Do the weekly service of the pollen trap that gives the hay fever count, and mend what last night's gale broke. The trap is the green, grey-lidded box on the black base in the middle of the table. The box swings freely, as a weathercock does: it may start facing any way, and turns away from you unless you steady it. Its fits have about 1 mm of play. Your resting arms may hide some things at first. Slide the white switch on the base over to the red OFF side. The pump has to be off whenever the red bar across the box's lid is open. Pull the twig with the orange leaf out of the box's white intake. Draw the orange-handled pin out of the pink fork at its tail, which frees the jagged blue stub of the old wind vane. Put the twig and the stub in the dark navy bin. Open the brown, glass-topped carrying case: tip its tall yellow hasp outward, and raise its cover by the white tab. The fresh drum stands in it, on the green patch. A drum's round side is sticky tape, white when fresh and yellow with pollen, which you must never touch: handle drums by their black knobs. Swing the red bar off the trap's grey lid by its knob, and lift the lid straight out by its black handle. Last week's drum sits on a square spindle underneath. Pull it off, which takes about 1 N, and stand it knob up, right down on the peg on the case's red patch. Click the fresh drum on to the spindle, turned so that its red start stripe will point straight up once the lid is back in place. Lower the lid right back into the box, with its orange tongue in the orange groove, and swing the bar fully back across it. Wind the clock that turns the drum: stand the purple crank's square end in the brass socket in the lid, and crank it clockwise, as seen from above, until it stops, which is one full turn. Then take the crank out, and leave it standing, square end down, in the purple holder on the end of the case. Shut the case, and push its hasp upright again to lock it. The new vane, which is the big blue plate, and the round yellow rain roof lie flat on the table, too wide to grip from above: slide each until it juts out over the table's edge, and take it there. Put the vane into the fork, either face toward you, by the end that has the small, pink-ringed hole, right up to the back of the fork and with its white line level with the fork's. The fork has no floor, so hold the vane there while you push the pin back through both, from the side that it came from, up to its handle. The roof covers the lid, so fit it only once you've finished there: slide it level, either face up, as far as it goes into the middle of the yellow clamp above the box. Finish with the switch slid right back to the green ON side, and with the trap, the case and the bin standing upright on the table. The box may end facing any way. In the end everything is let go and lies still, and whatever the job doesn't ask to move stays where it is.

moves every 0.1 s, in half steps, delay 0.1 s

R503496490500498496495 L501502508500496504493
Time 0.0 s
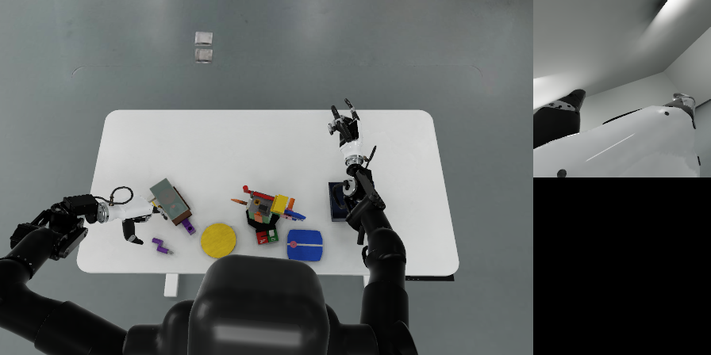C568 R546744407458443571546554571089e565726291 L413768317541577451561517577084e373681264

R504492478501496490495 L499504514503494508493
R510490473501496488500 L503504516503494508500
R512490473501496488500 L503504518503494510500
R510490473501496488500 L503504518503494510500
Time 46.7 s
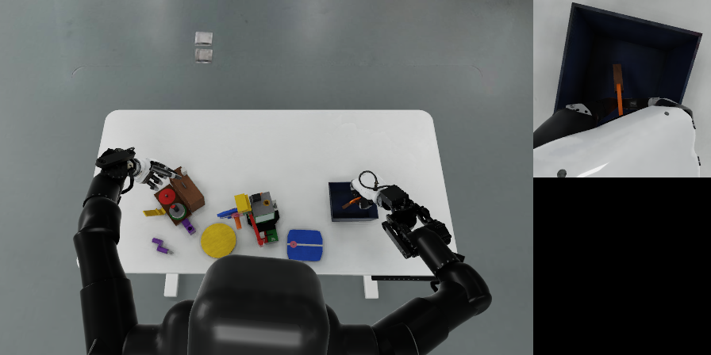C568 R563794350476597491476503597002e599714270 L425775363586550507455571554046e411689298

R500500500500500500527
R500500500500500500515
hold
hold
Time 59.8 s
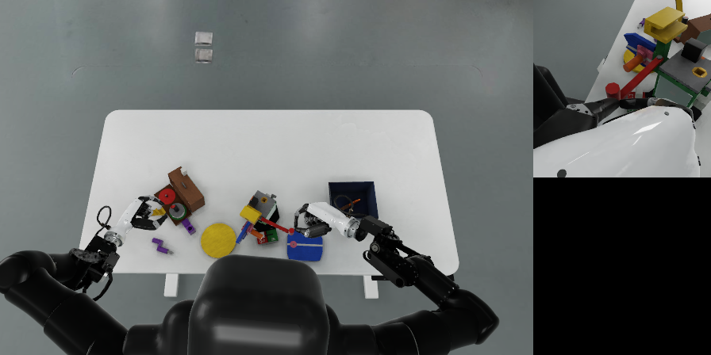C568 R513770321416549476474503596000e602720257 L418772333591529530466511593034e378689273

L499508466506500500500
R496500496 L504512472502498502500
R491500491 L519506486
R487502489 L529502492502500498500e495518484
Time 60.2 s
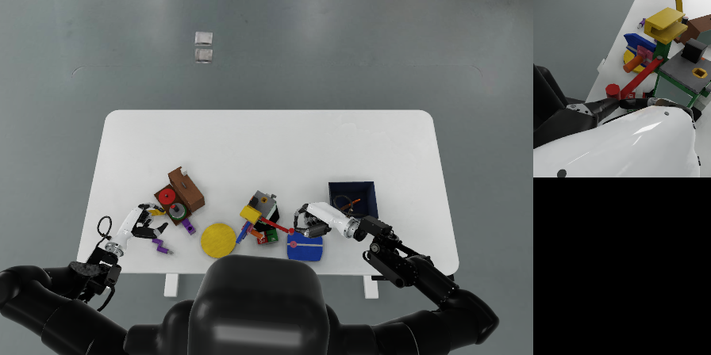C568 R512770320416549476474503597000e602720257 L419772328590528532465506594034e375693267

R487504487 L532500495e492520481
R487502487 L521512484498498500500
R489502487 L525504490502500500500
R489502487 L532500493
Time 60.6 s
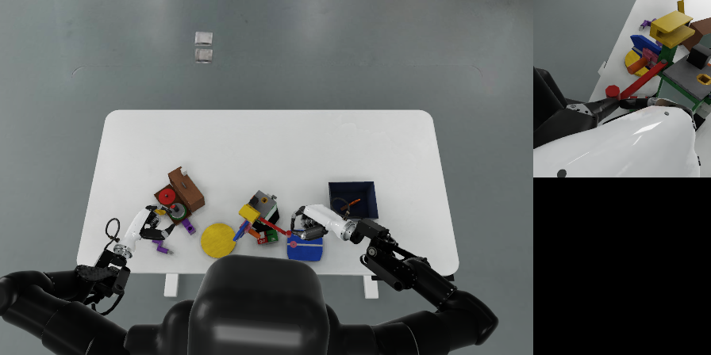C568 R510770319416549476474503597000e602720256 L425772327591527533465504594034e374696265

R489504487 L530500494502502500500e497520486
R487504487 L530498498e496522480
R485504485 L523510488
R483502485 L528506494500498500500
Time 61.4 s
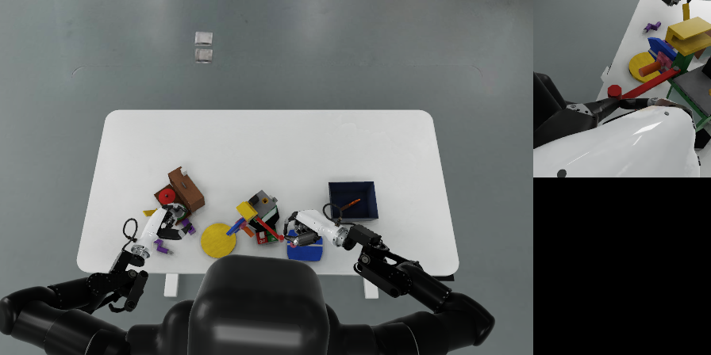C568 R505770315416549476474503597000e601722256 L437771328591526533466501594034e374706257

R483502489 L526506494
R481502488 L530504496
R479502488 L532502497
R479502488 L532504495
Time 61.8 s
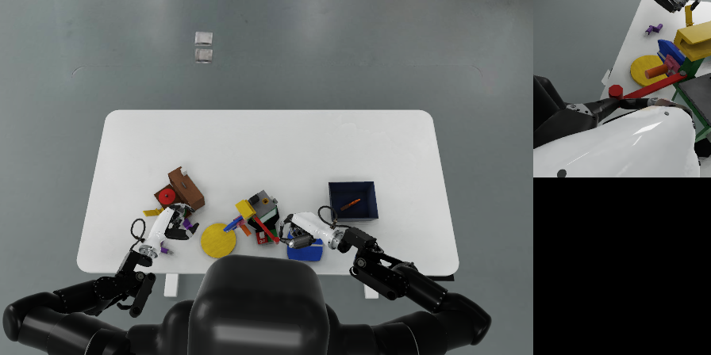C568 R502770313416550476474503597000e600724256 L442772328591526533466501594034e375711255

R479500490 L532500497
R485500491 L522502496
R488500495 L520502498
R488502497 L520500502e509524485
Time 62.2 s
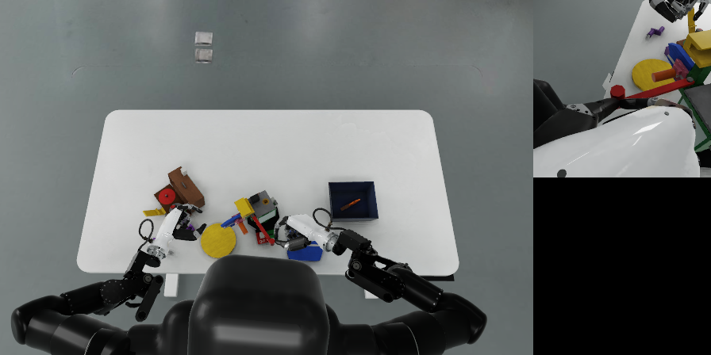C568 R498770311416549476474503597000e599726257 L447772327591526533466502594034e377715253

R488500495 L522498500e511526483
R490500495 L521506492
R490500497 L520502496
R490500497 L518498501
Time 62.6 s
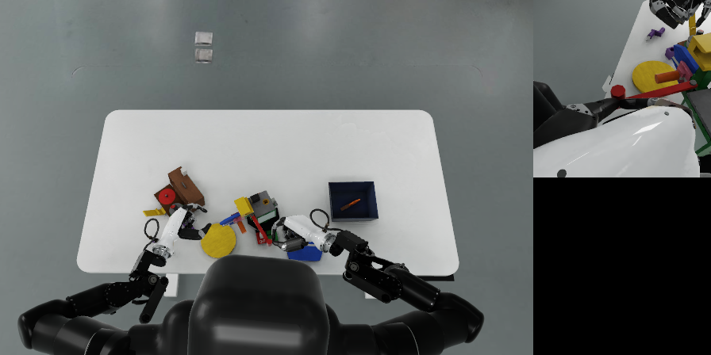C568 R497770311416549476474503597000e598727257 L451772328591526533466502594034e378719251

R492500497 L516496503e510524481
R492500497 L516496503504502500500e512528475
R494502497 L513510489
R492500497 L506506496
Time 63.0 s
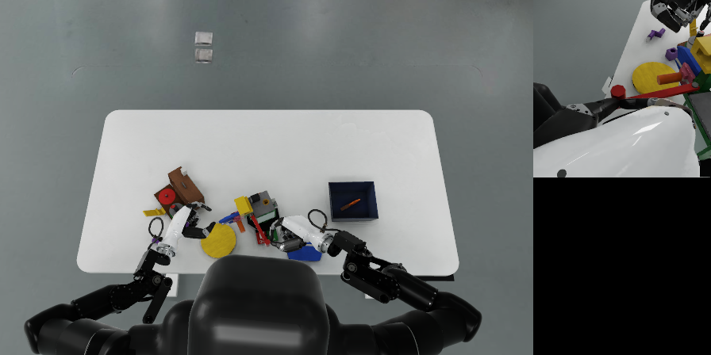C568 R495770311416549476474503597000e597728257 L454771328591525532466500594034e380723249

R490500497
R490500497 Le510518473
R490500497 Le511522467
R492500499 L503514488494498499500
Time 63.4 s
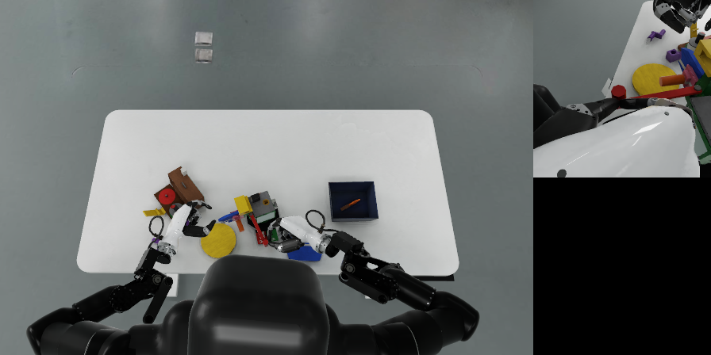C568 R494770310416549476474503597000e596728258 L454770329591525533467499594034e381724247

R492500499 L501506494
R492502497
R492502497 Le512518475
R492500497 Le513520469
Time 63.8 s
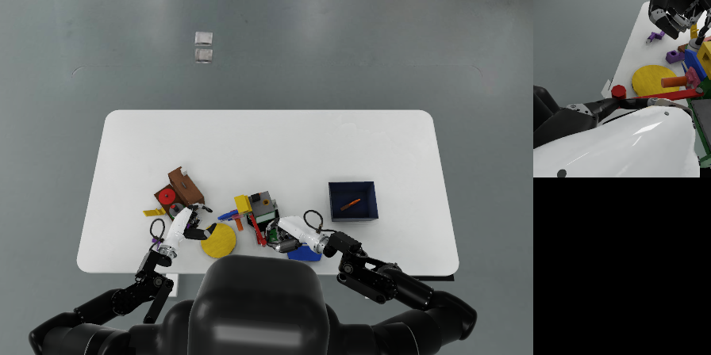C568 R493770310416549476474503597000e596729258 L454771329591526533466500594034e382726244

R492500499 L505510490
R492500499 L502502496
R492500499
R494502499 Le510512481
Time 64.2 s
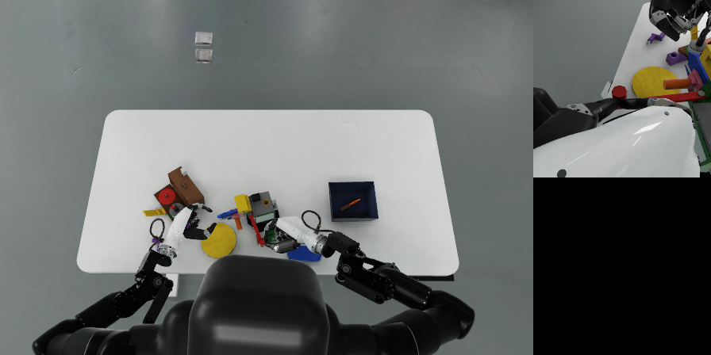C568 R491770310416549476474503597000e595730259 L454772328591525533466501594034e384729241

R494500499 Le514516479
R494500499 L505506494
R496500498 L504502498
hold
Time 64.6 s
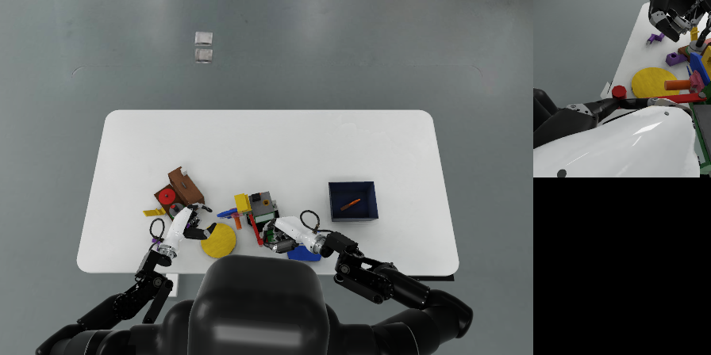C568 R490770310416549476474503597000e594730259 L454772328591525533466501594034e385730239

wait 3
R506498503502500498514 L506506505500504500500
R513494507502500498508 L515514511
R519492512 L519516516500506498500
R517490511 L521512514500506498500
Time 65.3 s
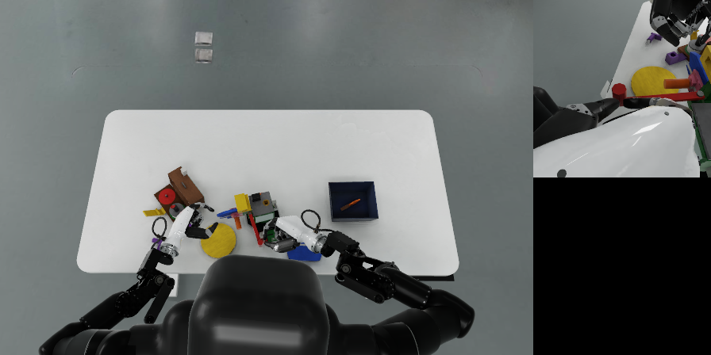C568 R492769311417550476474503596004e595730259 L456774329592526531468502595034e387731240

R510492519500500498507 L515508513
R502492526500500498507 L513506509500504500500
R501492532 L513506507
R498492530 L513506507500504500500e512510503
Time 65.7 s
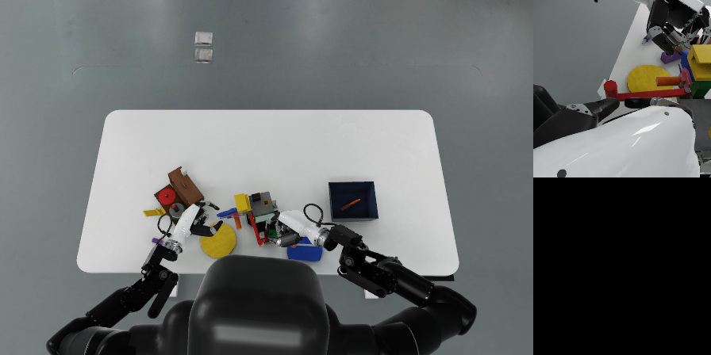C568 R493768314417551476474503596006e595728261 L459776331593525528470502595033e389733242

R499492532502500498500 L513506507
R497492532 L511508507
R498494522 L508504503
R500492520500500500514 L508500503
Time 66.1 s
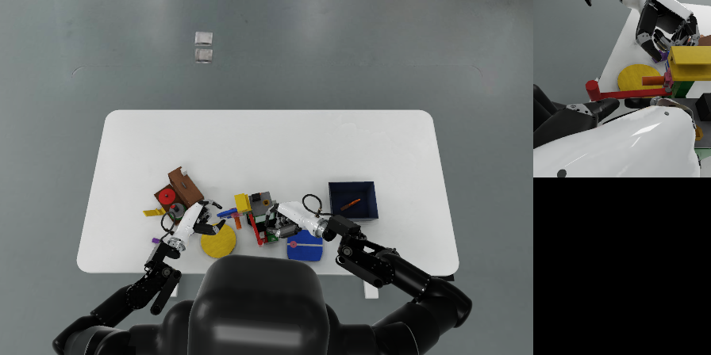C568 R493766320418552476473503596006e594728265 L460778332593526527472502596033e391735243

R500492524500498498514 L508500501
R498488530502500498508 L508502503
R496486530 L508502503
R498490530 L508500503
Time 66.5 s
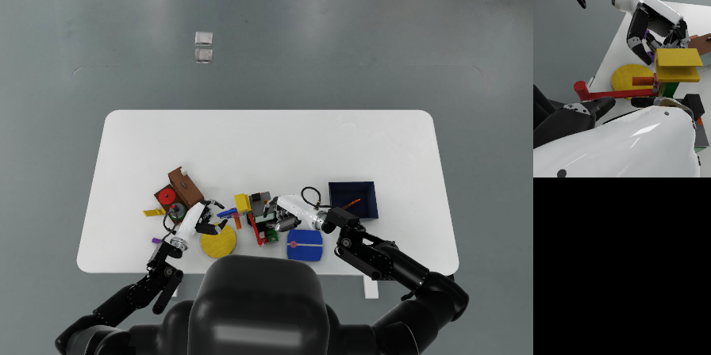C568 R492764324419553475473503596017e592727268 L462778333593525527472502596033e392736244

R499490532500500498500 L506500503
R498488530 L506500503
R498486530 L508500503
R498496530502500498509 L506500501
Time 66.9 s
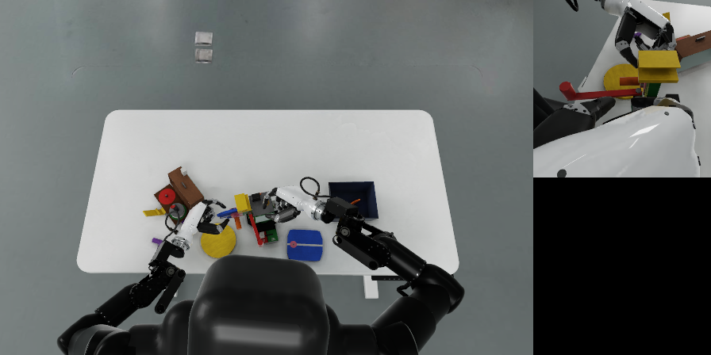C568 R492763330419554475473503596017e590727272 L463778333593525527472502596033e393736244

R496500530502500498509
R496504526500500498505
R496504524
R498504522
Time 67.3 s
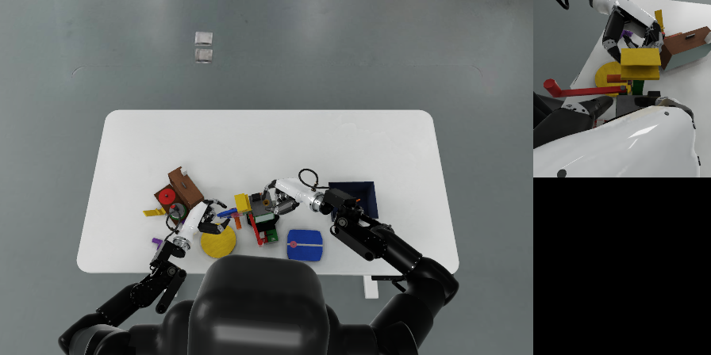C568 R492763336420555476473503596023e588726276 L464778333593525527472502596033e393736245

R498504520502498498500
R497504518
R497502516
R499504514
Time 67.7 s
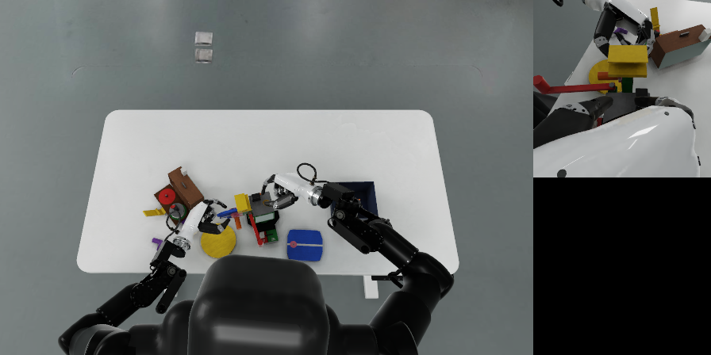C568 R491763340421556475472503596023e585726278 L464778333593525527472502596033e393736245

R499504514
R501502510
R501504508 L500500500500502500470
R499506508 L500500500500502500470
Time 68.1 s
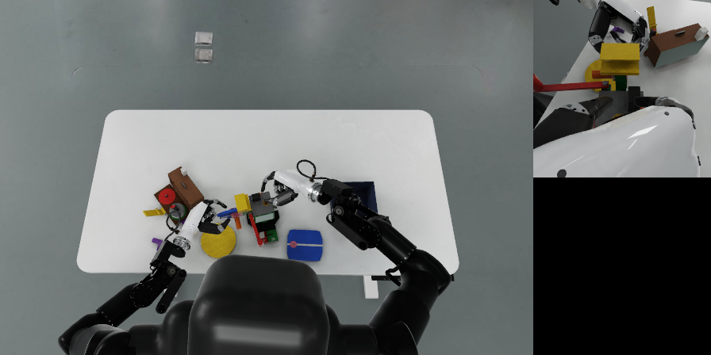C568 R491764342421556475472503596023e584726280 L464778333593525526472502596021e393736245

R499508506
R499506506
R500506506
R500504506
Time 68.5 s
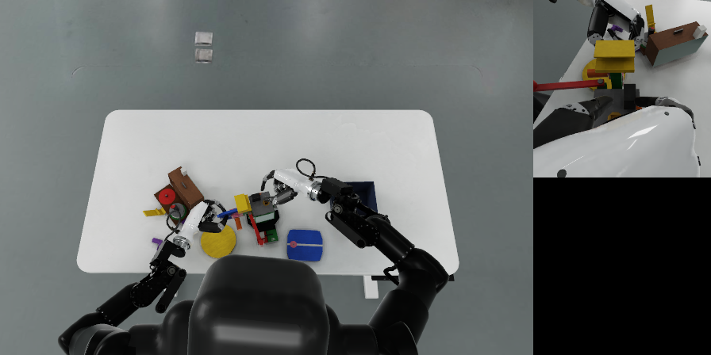C568 R491765344421556475472503596023e583726280 L464778333593525526473502596006e393736245

R500506504
R500506504
R500504506
R500504506
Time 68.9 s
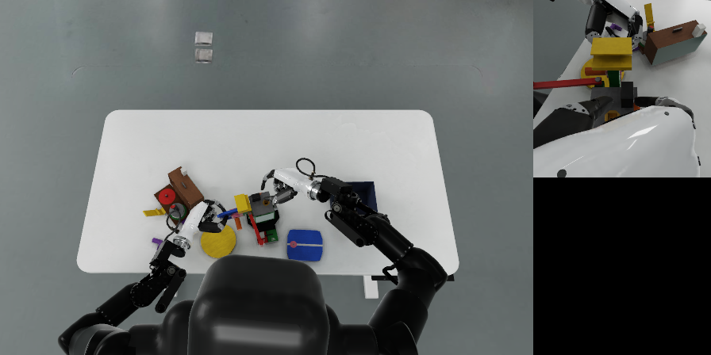C568 R491766344421556475472503596023e583726281 L464778333593525526473502596006e393736245

R499504506
R498506504500500498500
R500504504
R500506506
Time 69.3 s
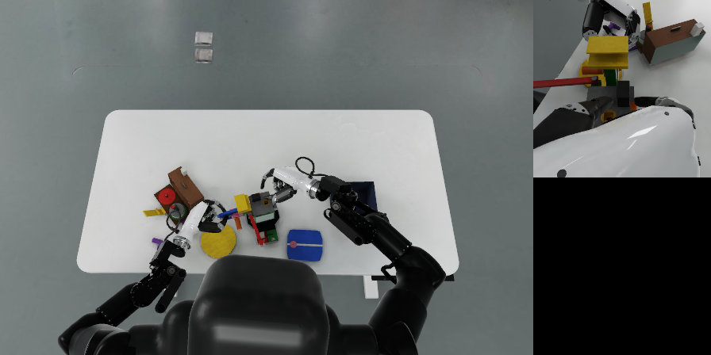C568 R490766345421556475472503596023e582726281 L464778333593525526473502596006e393736245

R500506506
R500504504
hold
hold
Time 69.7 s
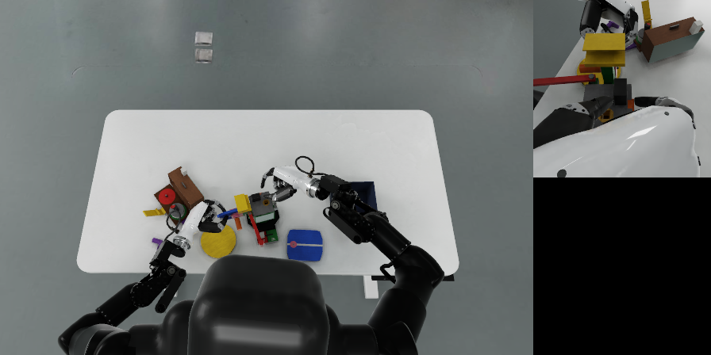C568 R491767346421556476472503596023e581726282 L464778333593525526473502596006e393736245

hold
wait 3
R500500500500500500520
R500500500500500500520
R500500500500500500511
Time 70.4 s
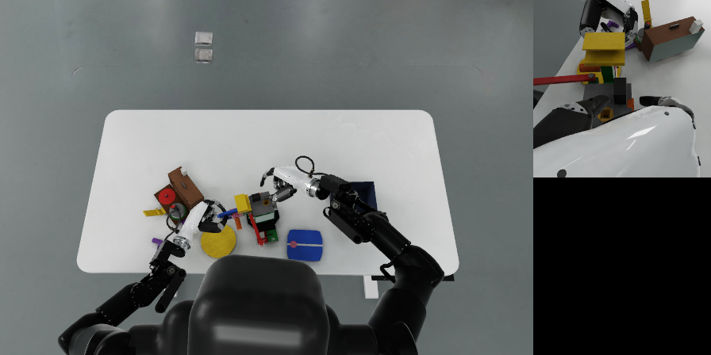C568 R491767346421556475472503596036e581726282 L464778333593525526473502596006e393736245

hold
hold
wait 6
R490508495500498500496
R479516494
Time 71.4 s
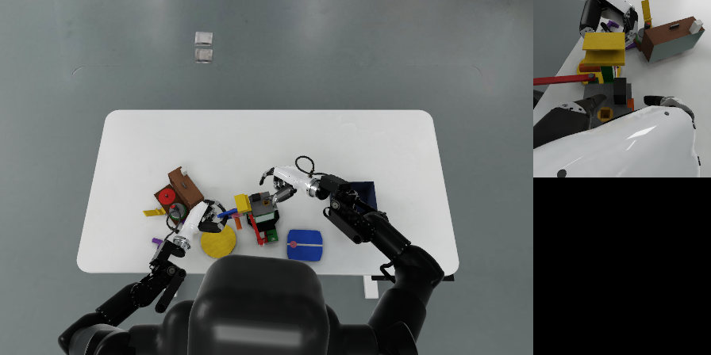C568 R490767346421557475472503596040e581726282 L464778333593525526473502596006e393736245

R477516494
R488508495
R492508495500500500496
R490510497
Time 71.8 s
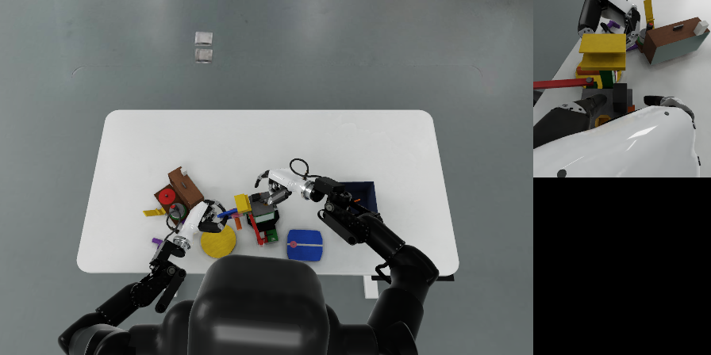C568 R487769345422557475471503596040e579728283 L464778333593525526473502596006e393736245

R488510495
R492510497
R492510497498500500492
R490510497498500498492
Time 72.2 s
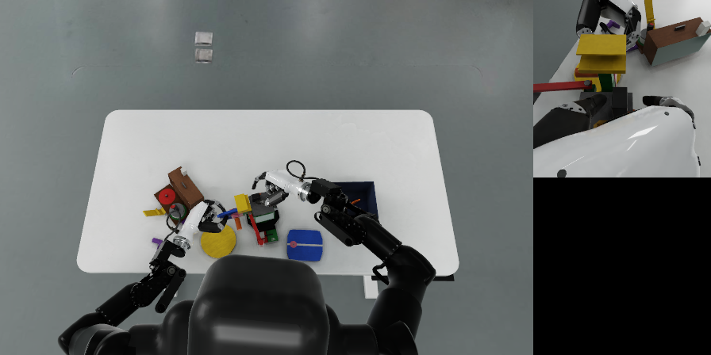C568 R485771345422557475471502596036e578729283 L464778333593525526473502596006e393736245

R492506497
R496502498
hold
R500500500500500500472
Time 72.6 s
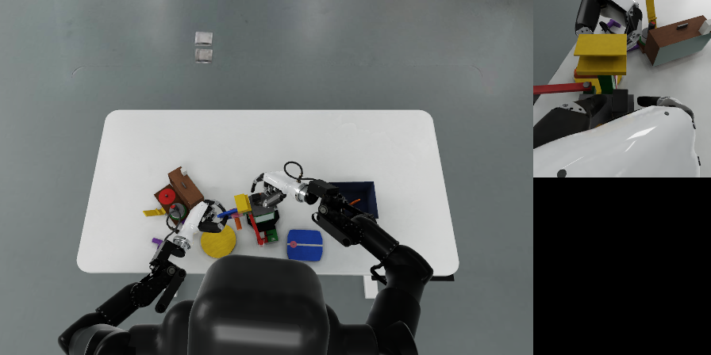C568 R484772344422557474471503596031e576729283 L464778333593525526473502596006e393736245

R500500500500500500472
R500500500500500500491
R500500500500500500491
R500500500500500500491
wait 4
R500490500
R500480500
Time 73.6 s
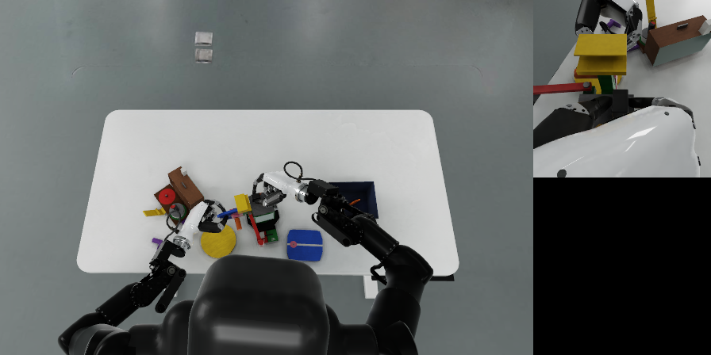C568 R484772344422557474471504596014e577729283 L464778333593525526473502596006e393736245

R502468502500500504491
R502460504500500506491
R504452504500500506491
R504448504500500506491
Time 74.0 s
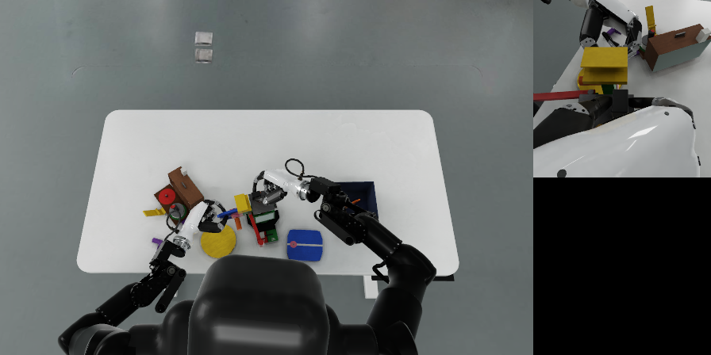C568 R484766344421555473470504595014e578728283 L464778333593525526473502596006e393736245

R504452504
R502458504
R502464502
R502468502
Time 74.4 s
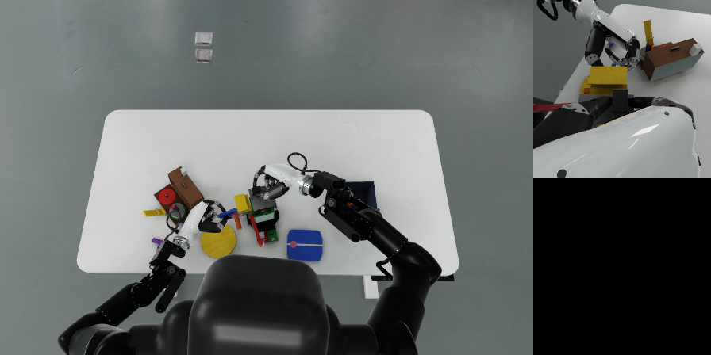C568 R484758344420554473470503595014e580725284 L464778333593525526473502596006e393736245

R502482502
R500490502
R500496502
R500496502
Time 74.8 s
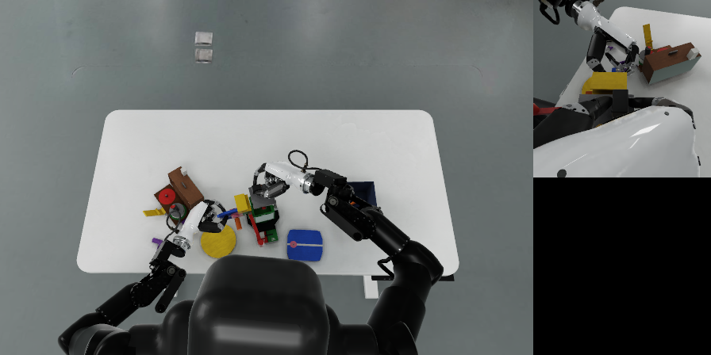C568 R485755344420554473470503595014e580724284 L464778333593525526473502596006e393736245

R500496500
R500496500
R500496500
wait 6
R508490501 L500500500500500500523
R516482501 L500500500500500500523
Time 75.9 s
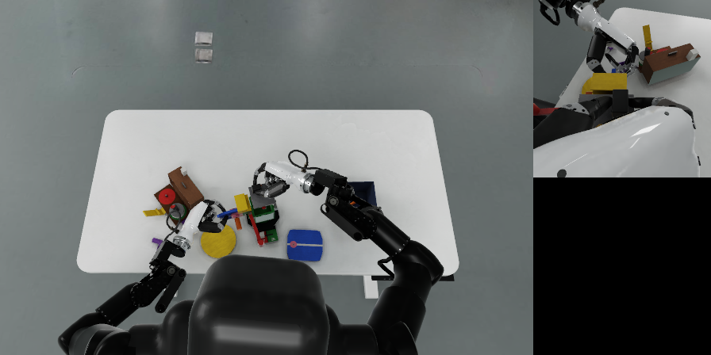C568 R485755344420554473470503595014e581724284 L464778333593525526473502596008e393736245

R520478502500502500491 L500500500500500500512
R520478500
R518482501
R520484496496504500491
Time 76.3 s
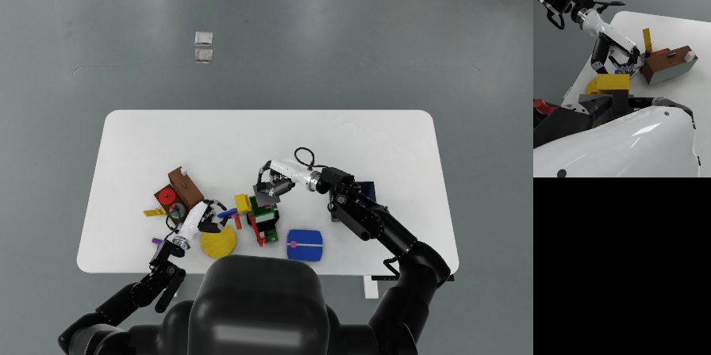C568 R488751344419553474471503596014e583722283 L463778333593526526473502596019e393736245

R521486490490506501491
R523488486490504501491
R525490488490504503491
R525490488490504503491
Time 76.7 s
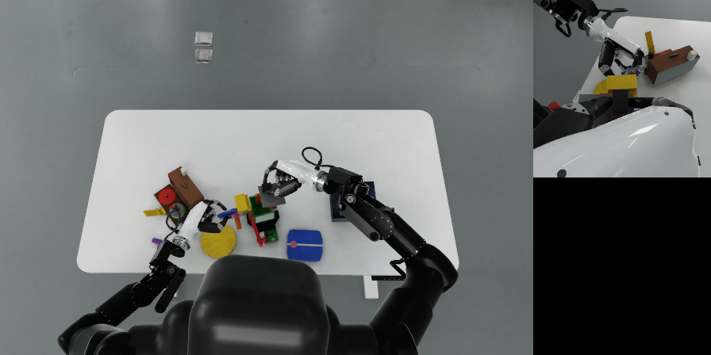C568 R492747342418550473474509596014e587720282 L463778333593526526473502596019e393736245

R521494490492504501491
R519492486482508503491e520476494
R519492482471514508491e524470494
R515496493482510501491
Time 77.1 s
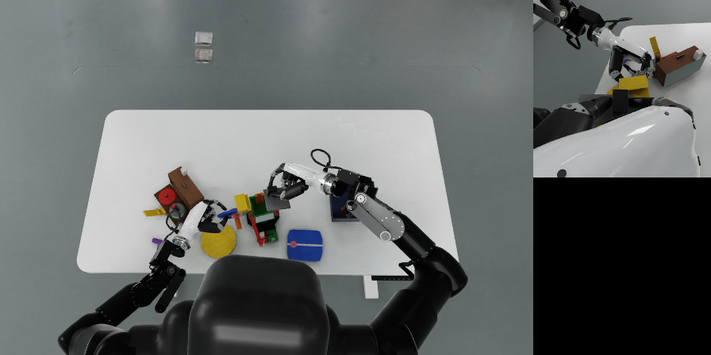C568 R496745339414543471478520596014e590718280 L463778333593526526473502596019e393736245

R508500497490504501491 L490494497500500500518
R500498494488504503491 L479490494500502500518
R501500494486508503491e508474503 L471490492500502502510
R502498496486508503491e512468505 L471492492
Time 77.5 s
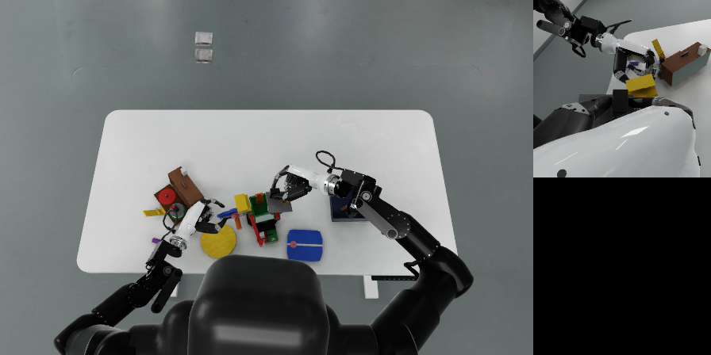C568 R497745337412537471482530594014e592715279 L461777333593525525473502596034e391735244

R506498498490504501491 L477494494
R502500500492504501491 L483490493502506504500
R500504498490506503491 L485480493505510508500
R498502496488506503491e505472508 L482476496505510508500
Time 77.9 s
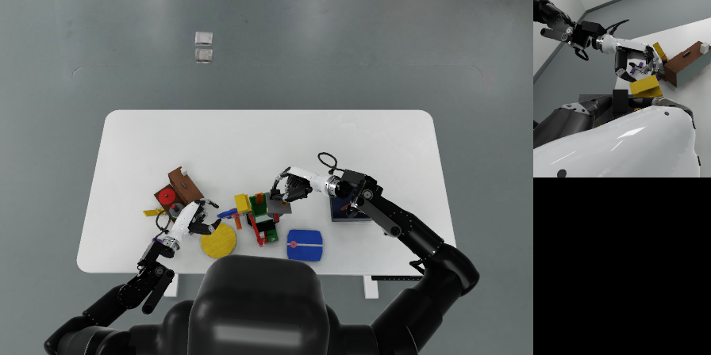C568 R498744337410533472486537592014e593711280 L458774331594526523476501597035e387732243

R498502494486504503491e507464509 L482476497505510508500
R502498500490504501491 L482476497505508508500
R502498502492506501491 L484476499505508508500
R498502498488506503491 L488474497507510509500
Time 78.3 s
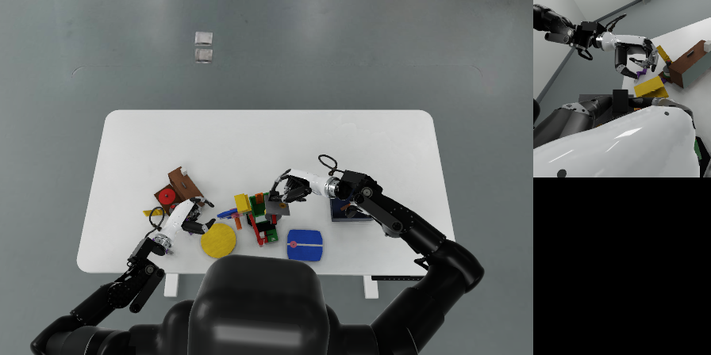C568 R497745336408528473488545588014e594707281 L454769330594530518482497598035e383727243

R496502494486506503491e501476508 L488472497507512509500
R496504496486506503491e501470510 L488472497507514509500
R498500500488506503491 L488472497507514511500
R498500500490506503491 L490478497507510509500
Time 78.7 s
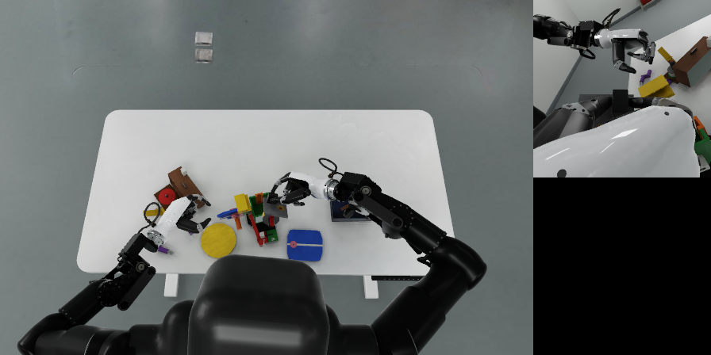C568 R496745334406523474490554584014e594704282 L452764329593535511491492599035e379722243

R496504496486506503491 L492476497507512509500
R491506493480508506491e497478510 L494474495507516511500
R492506495480508506491e495472512 L494470497511518513500
R498502502488506501491 L494478499509514511500
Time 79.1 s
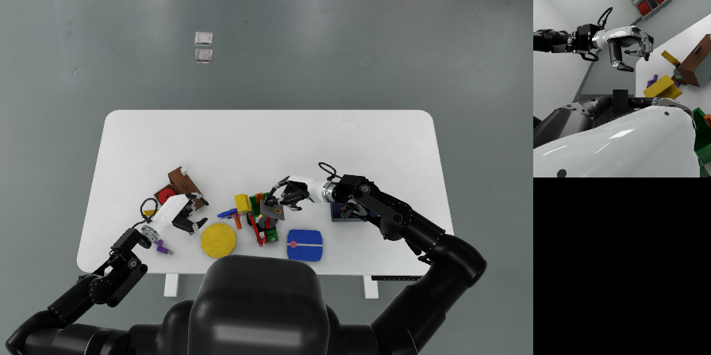C568 R495746333404516477492564577014e594703283 L451759328591541504502487599035e376717244

R494502500486508503491 L496478498509516513500
R490506495478510506491 L500474494509520515500
R487508493476508506491e491482513 L500472496509518513500
R488508495476510506491e491476515 L502472496511520515500
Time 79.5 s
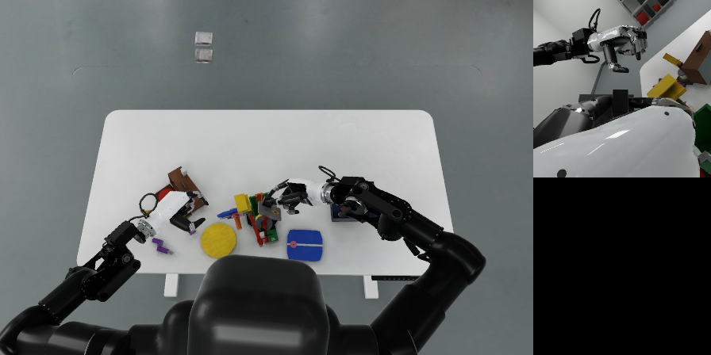C568 R493747332402510481495573568014e593701284 L451755326587549495516482597035e373712246

R488504499476512506491 L503472494513524517500
R488502497482508505491 L504476496511518515500
R488508495480508506491 L504478496511518515505
R486508495472512506491e489488513 L507476491511524517505
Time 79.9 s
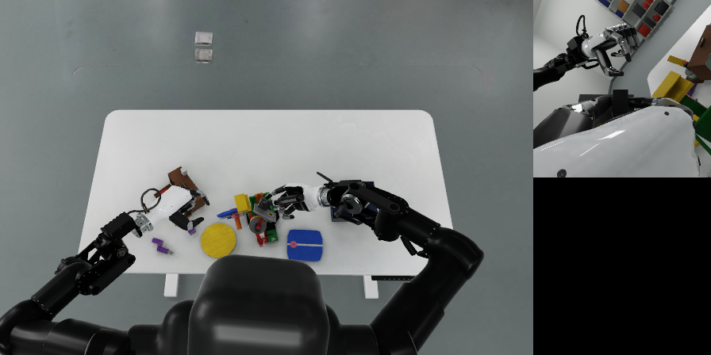C568 R491747331401503488496583555014e591699286 L452750325580558487532477592036e372707249

R488508495478510506491e489480513 L506480496509518513500
R488504497482508503491 L508478495511518513500
R486506495474510506491 L509478491511524517500
R488508495480508506491 L508478495511518513500
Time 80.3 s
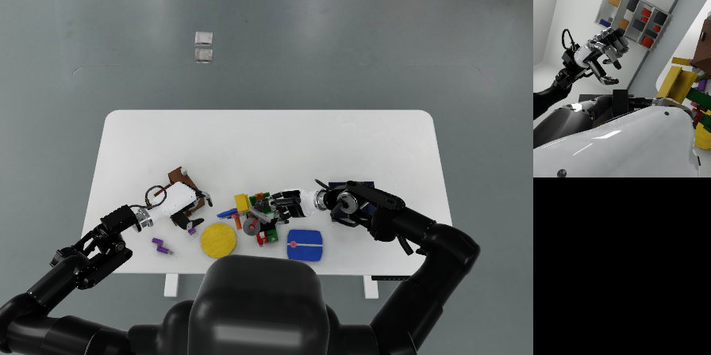C568 R488749330400496496495592540014e589698288 L454746323571567479548475584037e372704252

R490508497480508506491 L506478498511518513500
R486506495475512508491e489490511 L509478491511524517500
R488506495480508506491e489484511 L508480497511518513500
R490506497482506503491 L508478495511518513505
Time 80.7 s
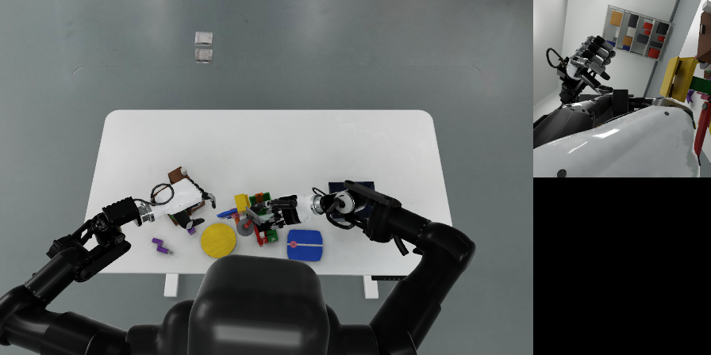C568 R485750329400491505493597524014e588699289 L456742321560576475562474574037e372701255

R486504497476512506491 L509478491511522517505e502476524
R490508495480508506491 L508478495511518513500
R494504495492502503491 L508474499511520513500
Re493482509 L511478493511524517500
